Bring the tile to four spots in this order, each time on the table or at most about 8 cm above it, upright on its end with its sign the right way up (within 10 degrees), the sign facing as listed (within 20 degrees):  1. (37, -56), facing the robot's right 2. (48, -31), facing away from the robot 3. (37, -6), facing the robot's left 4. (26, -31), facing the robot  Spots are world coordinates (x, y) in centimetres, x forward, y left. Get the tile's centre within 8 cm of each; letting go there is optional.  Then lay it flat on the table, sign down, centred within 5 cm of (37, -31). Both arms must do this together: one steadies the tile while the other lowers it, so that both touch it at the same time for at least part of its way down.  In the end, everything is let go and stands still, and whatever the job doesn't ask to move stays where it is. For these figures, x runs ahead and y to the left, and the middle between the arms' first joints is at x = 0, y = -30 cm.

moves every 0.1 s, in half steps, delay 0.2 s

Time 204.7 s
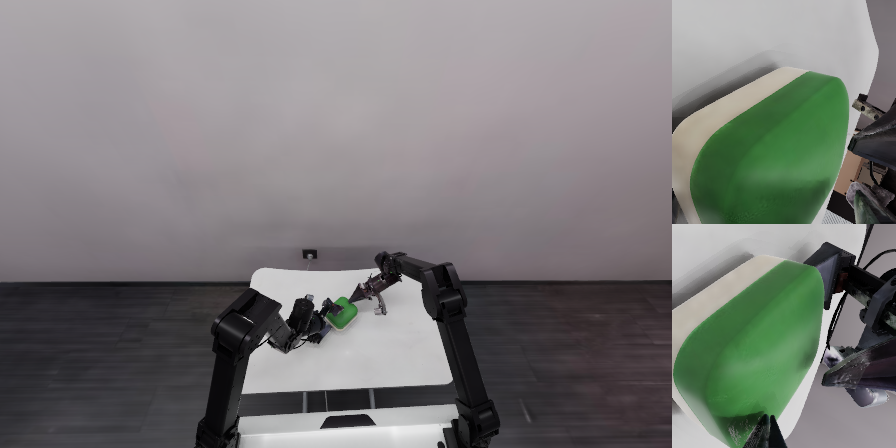C546 R516719369418549470461414467000 L504725356567556549542417538087

R547444511 L457432451
R538460506 L466450460
R526472502 L478468473
R512486497 L489488483
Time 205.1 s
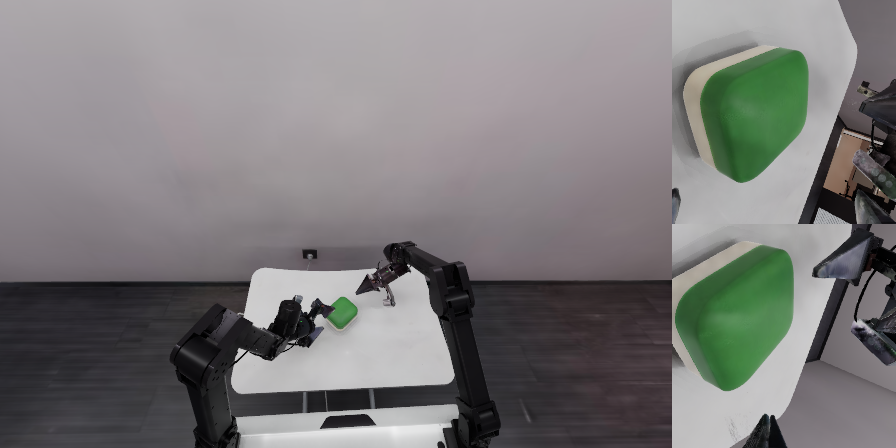C546 R524709373418549471461414466000 L497712349567555550540416537087

R504496494 L498494492
R500502494
hold
L502496498
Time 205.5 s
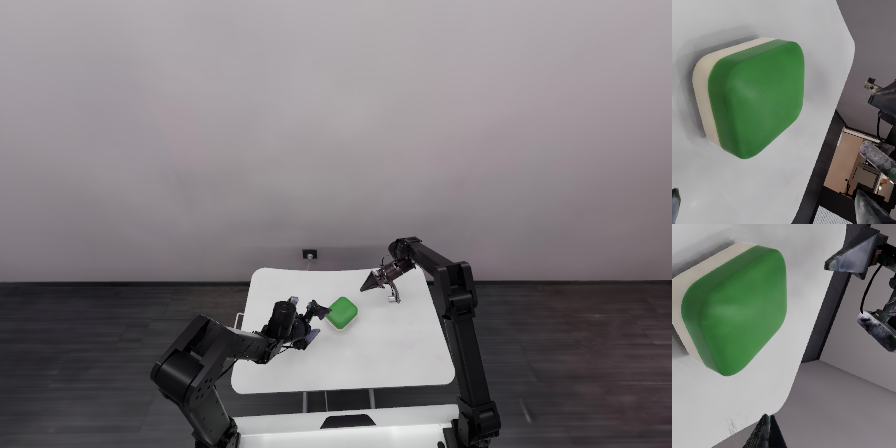C546 R526708373418549471461414466000 L495711347567556550541417538087

L502496498
hold
hold
hold
hold
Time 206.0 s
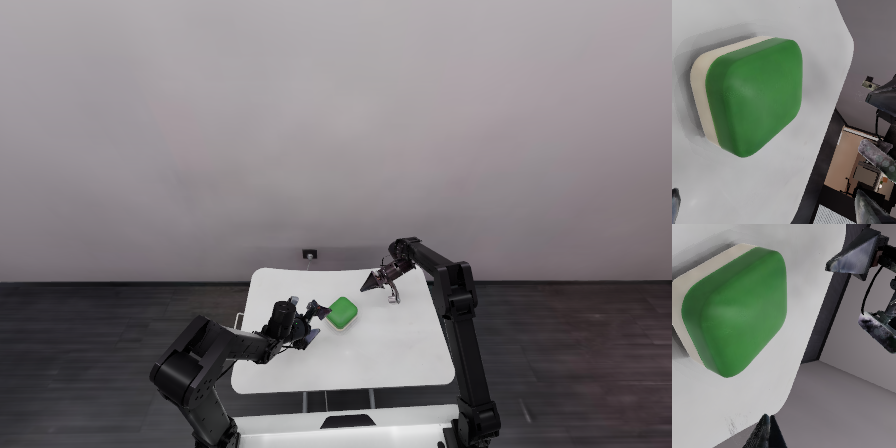C546 R526708372418549470461414466000 L495710347567555549541417537087

hold
hold
hold
hold
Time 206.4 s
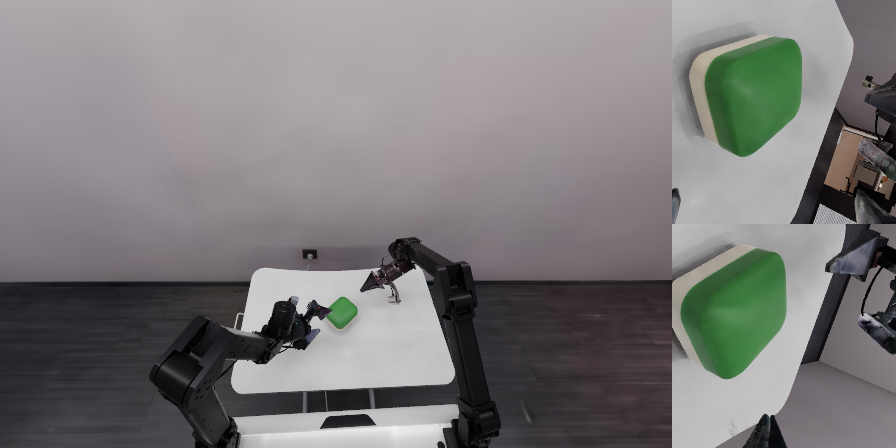C546 R525708372418549470461414466000 L495710347567555549541417537087

hold
hold
hold
hold
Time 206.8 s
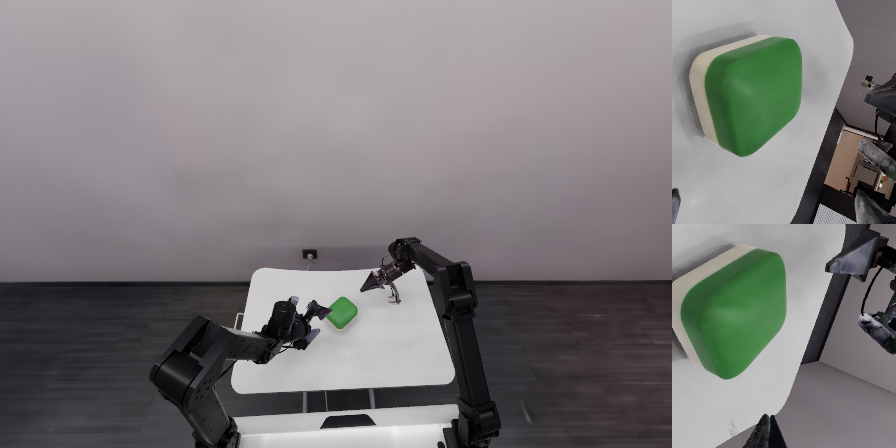C546 R525708372418549470461414466000 L495710347567555549541417537087

hold
hold
hold
hold
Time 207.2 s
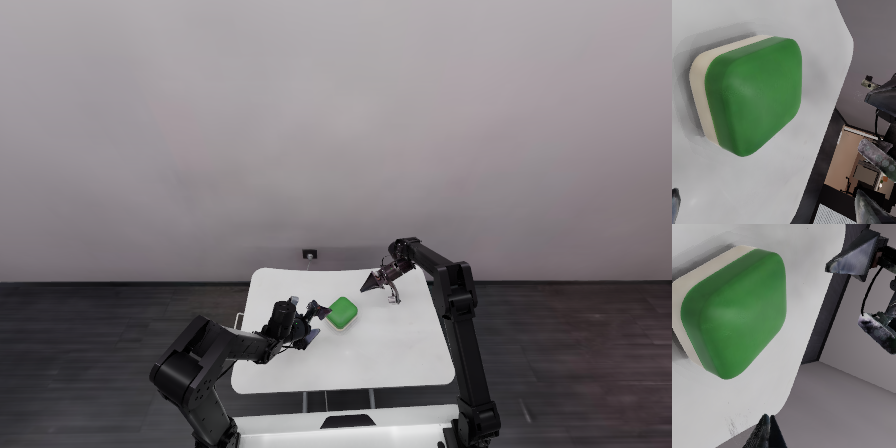C546 R525708372418549470461414466000 L495710347567555549541417537087

done
